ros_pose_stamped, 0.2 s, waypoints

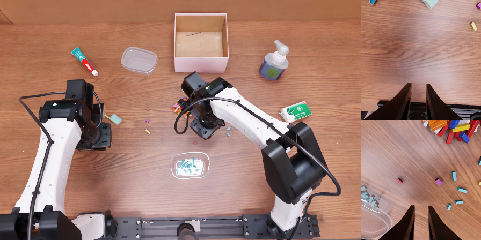R 288 -56 73, -5 -2 -100, 71 -70 -2, 16. L 230 260 140, -1 -1 -100, 4 -100 1, 19. Camera 24 31 909, 34 0 -94, -2 -100 0
right_pose: {position: {x: 0.2879, y: -0.0557, z: 0.0731}, orientation: {x: 0.922, y: 0.386, z: -0.026, w: 0.001}}
right_gripper: {position: 0.0156}
left_pose: {position: {x: 0.2302, y: 0.2598, z: 0.1402}, orientation: {x: 1.000, y: 0.022, z: -0.003, w: 0.004}}
left_gripper: {position: 0.0188}

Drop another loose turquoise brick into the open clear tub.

right_pose: {position: {x: 0.3156, y: -0.0645, z: 0.0684}, orientation: {x: 0.894, y: 0.448, z: -0.016, w: 0.004}}
right_gripper: {position: 0.0160}
left_pose: {position: {x: 0.2304, y: 0.2598, z: 0.1402}, orientation: {x: 1.000, y: 0.022, z: -0.003, w: 0.004}}
left_gripper: {position: 0.0195}
